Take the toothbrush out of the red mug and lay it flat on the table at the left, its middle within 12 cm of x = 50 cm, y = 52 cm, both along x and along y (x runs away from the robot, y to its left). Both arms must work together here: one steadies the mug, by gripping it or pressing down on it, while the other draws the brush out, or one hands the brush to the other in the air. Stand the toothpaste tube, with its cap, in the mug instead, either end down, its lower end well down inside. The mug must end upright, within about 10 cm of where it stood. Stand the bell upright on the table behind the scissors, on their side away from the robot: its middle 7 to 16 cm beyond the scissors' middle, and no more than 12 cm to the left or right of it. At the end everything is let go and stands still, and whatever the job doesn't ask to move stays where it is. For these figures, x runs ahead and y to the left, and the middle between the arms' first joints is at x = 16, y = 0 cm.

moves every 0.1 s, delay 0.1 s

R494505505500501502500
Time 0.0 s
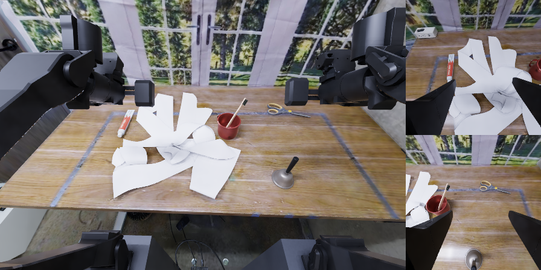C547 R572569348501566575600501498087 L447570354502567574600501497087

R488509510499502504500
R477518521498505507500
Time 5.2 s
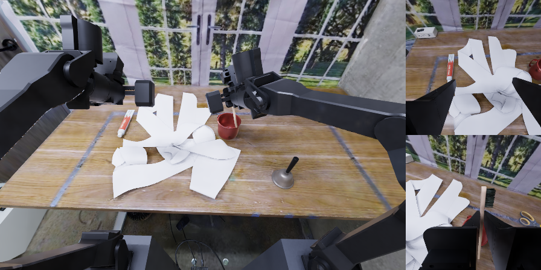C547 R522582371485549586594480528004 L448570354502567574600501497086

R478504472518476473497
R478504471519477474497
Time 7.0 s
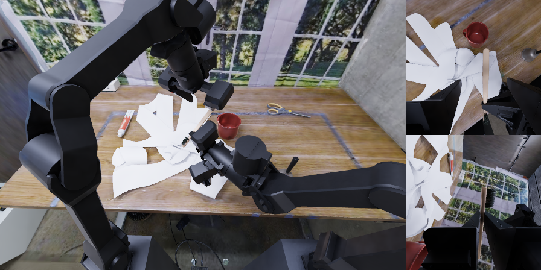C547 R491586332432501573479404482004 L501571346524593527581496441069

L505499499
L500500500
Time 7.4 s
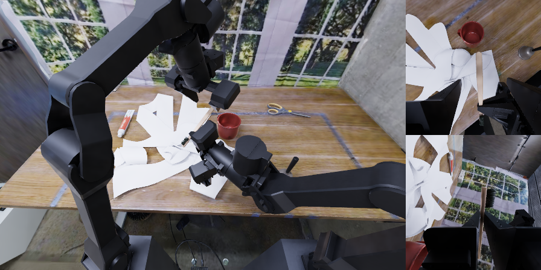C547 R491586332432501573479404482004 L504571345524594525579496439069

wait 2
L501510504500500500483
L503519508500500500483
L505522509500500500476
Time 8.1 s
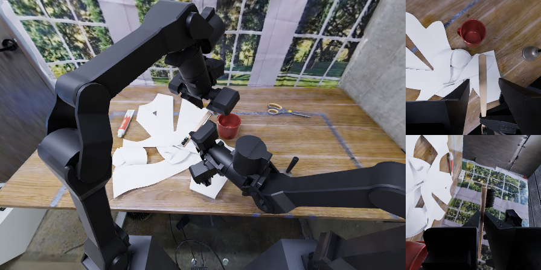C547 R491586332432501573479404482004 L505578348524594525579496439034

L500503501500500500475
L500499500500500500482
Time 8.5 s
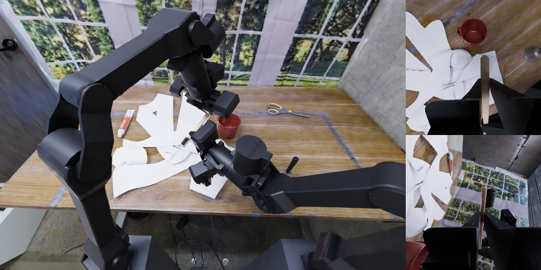C547 R491586332432501573479404482004 L505580349524594525579496439010

L500499500500500500491
hold
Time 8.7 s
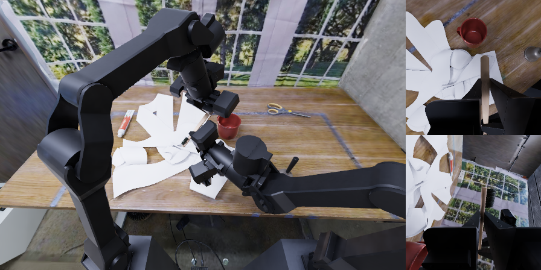C547 R491586332432501573479404482004 L505580349524594525579496439010

hold
hold
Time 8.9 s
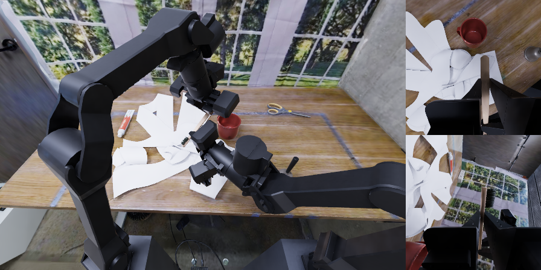C547 R491586332432501573479404482004 L505580349524594525579496439010

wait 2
R500500500500500500516
R500501500500501500516
R500500500500500500514
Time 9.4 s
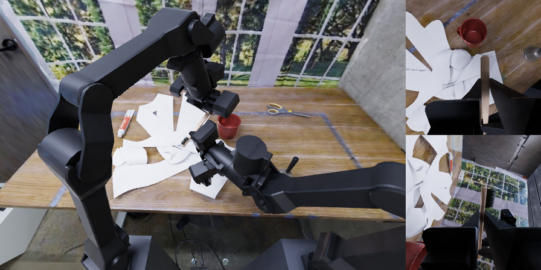C547 R491586332432501573479404482014 L505580349524594525579496439010

hold
hold
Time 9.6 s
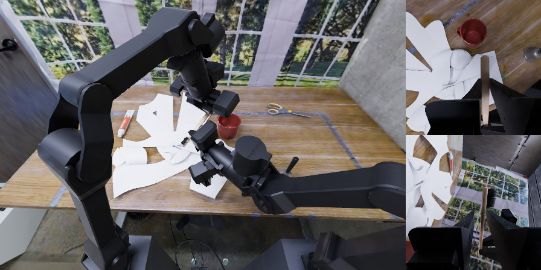C547 R492586332432501574479404482019 L505580349524594525579496439010

hold
hold
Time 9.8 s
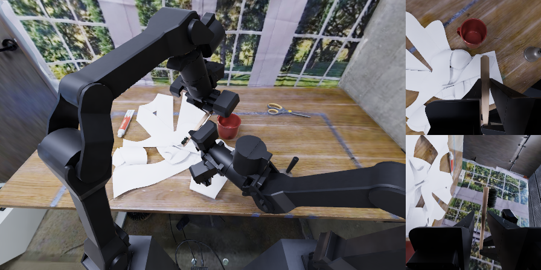C547 R492586332432501574479404482019 L505580349524594525579496439010

R507499493498500499525
R515501485495501497525
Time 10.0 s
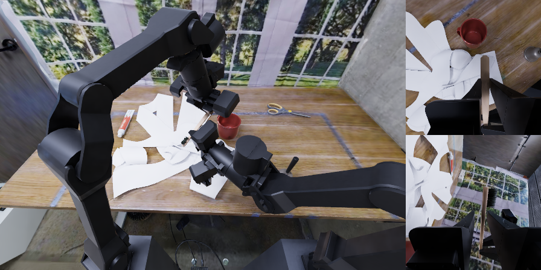C547 R492586332432501573479404482025 L505580349524594525579496439010

R530503480488502500540 L490503501500498501491
R541504479481504505539 L481505502500497501491
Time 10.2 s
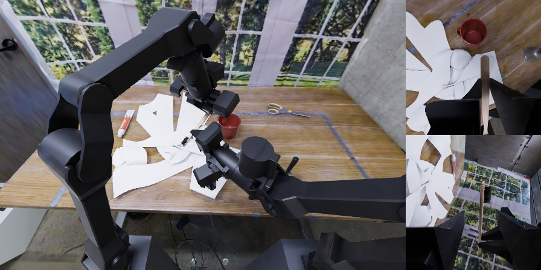C547 R496586328433506574477403487052 L505580348524594525579496439010

R547505488476508514529 L463507504499494502491
R548505497473511521507 L449510506498492503491
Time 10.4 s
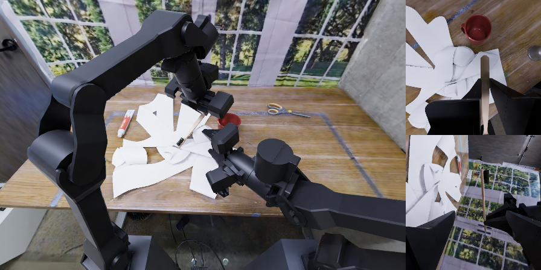C547 R505586325436513575483402502084 L499581349522594525581496442010

R548504502473514525500 L438512507498489503491
R547503501474516526500 L434513507498488503491
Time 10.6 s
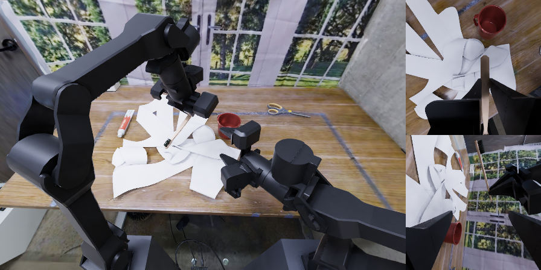C547 R515587325441517579500402521087 L488583350518595525585498447010

R547503500476518527500 L432513507497486503491
R546504500477519527500 L433513507497486503491
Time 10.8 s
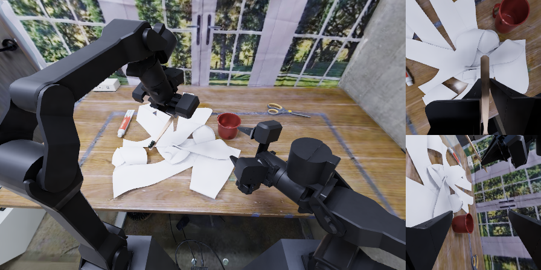C547 R524587325447521582521409537086 L474586352514596525589499455010

R545504501479519527500 L433513507497486503491
R545502501480521528500 L432513507496486502491
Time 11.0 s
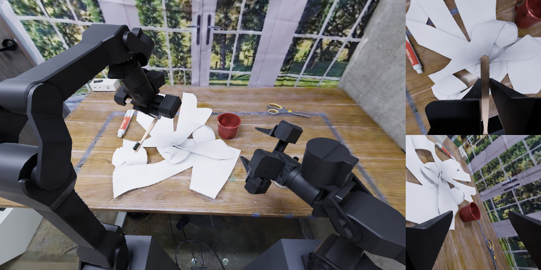C547 R534588325456525586543422545086 L461588353510597524594499465010

R544502501483523529500 L432514507496486502491
R542503500484523529500 L432514507496486502491
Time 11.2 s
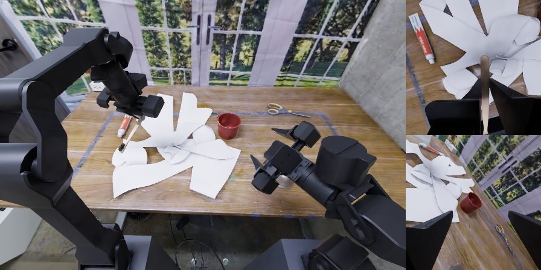C547 R543588325464529589565439545086 L447591355506597522597500474010

R542503501486524529500 L434513508496487501491
R542502501488525529500 L433513508497488500491
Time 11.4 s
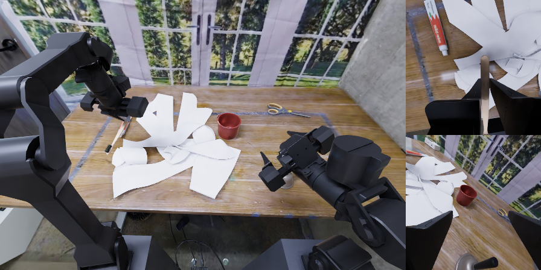C547 R551589325475532591583458538086 L434594356503598520599500483010

R538508500490524527500 L433514507497489500491
R536514500492524526500 L433515507496490500491
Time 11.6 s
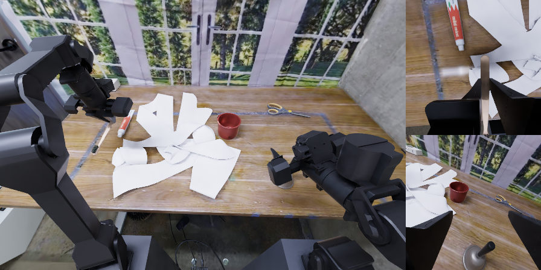C547 R559590325485535592595478524086 L420597358502598518600500492010

R523522500495516517500 L438525507496492500491
R513526500498509510500 L441534507496493499491
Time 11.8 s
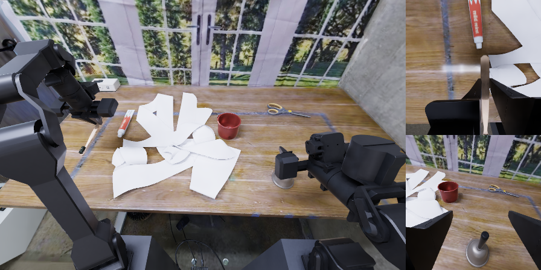C547 R566593325494538592600495509086 L407601359501599515600499499010

R504517500500502503500 L453547506496495499491
R501506500 L464555505496496500491
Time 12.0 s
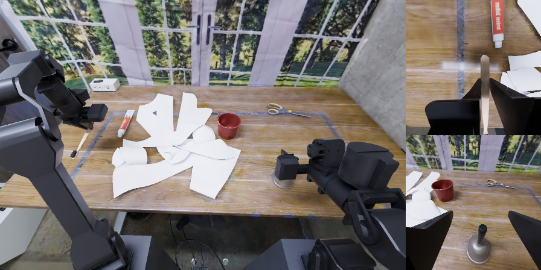C547 R568598325496539592600500504086 L396609360501599512600498504010

L480552504497498500491
L489544502
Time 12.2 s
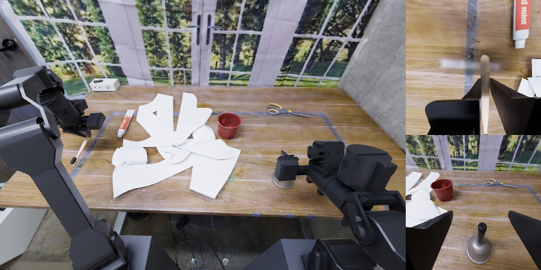C547 R568599325496538592600501504086 L390620361502600509600498506010

L496530501
L498521501499500500491
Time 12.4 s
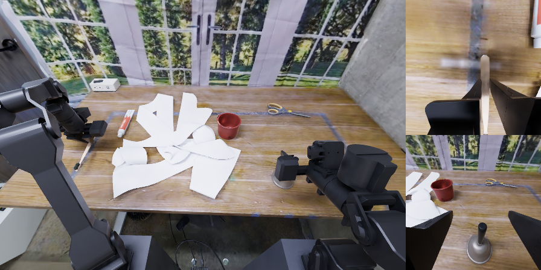C547 R568599325496538592600501504086 L388628361501600508600498506010

L499510501
L500503500
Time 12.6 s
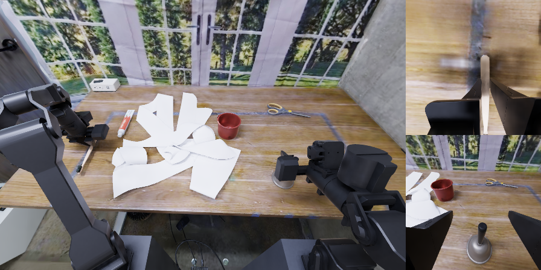C547 R568599325496538592600501504086 L388632361502600508600498506010

hold
hold
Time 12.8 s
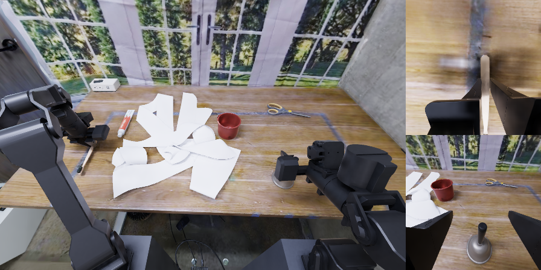C547 R568599325496538592600501504086 L388632361502600507600498506010

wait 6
L499500500500499500516
L499500500500499500516
